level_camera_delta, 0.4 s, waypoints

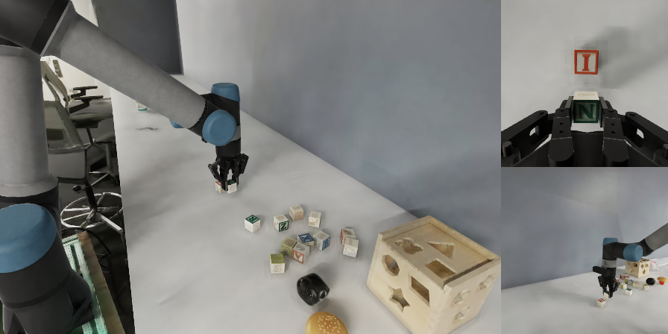R -67 444 770, 0 100 0, 79 0 61, 28. Camera 495, 0 45 89, 100 0 0

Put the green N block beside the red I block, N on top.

R500512501499500501472
